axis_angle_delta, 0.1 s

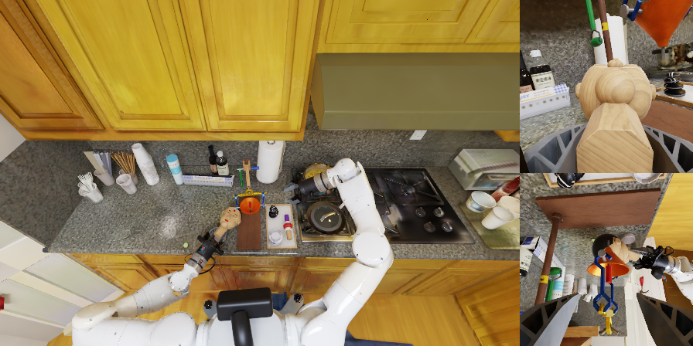R 516 -182 287, 10 80 -59, -99 14 1, 52. L 472 135 77, 83 -56 -6, -56 -81 -18, 42. Camera -87 -37 1111, 67 -4 -74, -6 -100 -1

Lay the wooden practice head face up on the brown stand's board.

right position: 0.0 0.0 0.0; rotation: -0.87 0.20 0.44 0.1; gripper: 5.2
left position: -2.1 -2.4 -1.2; rotation: -0.92 0.34 -0.17 9.1; gripper: 0.0
